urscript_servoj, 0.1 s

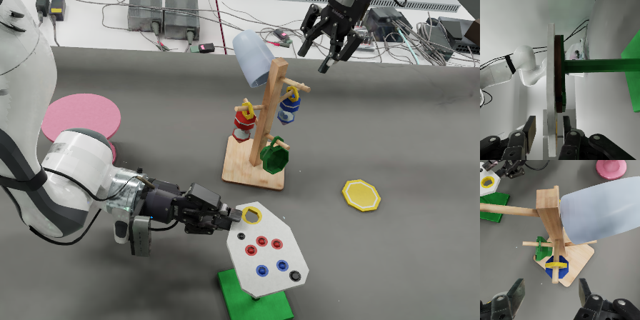R joints 47 30 -27 -79 37 99 -99, 562 -120 306, -20 35 -92, 90 43 -4, 63. L joints -16 27 -12 -141 -97 97 -101, 257 70 164, -33 -94 0, 0 0 -100, 33. Camera -116 197 787, 63 -19 -75, -13 -98 14
servoj([0.8142, 0.5226, -0.4637, -1.3795, 0.6417, 1.7310, -1.7355]) # right
rq_move(67) # right
servoj([-0.2746, 0.4735, -0.2159, -2.4533, -1.6945, 1.6927, -1.7680]) # left
rq_move(158) # left

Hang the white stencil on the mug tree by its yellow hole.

servoj([-0.2747, 0.4745, -0.2161, -2.4530, -1.6949, 1.6928, -1.7680]) # left
rq_move(254) # left
